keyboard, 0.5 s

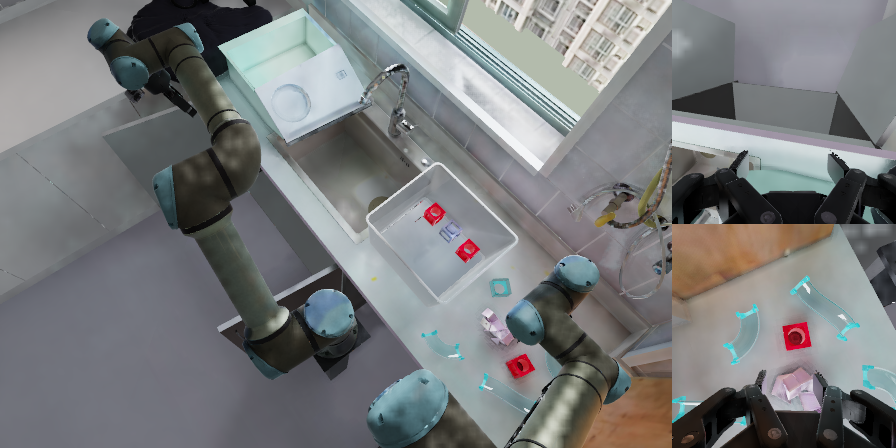R 487 1093 208, 7 98 -19, -97 2 -23, 57. L -450 1030 874, 37 93 6, -63 20 75, 88. Camera 1928, 0 91 42, 100 0 0

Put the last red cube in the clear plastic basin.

R> a5 f21 s38 k1 q7 j1 x1
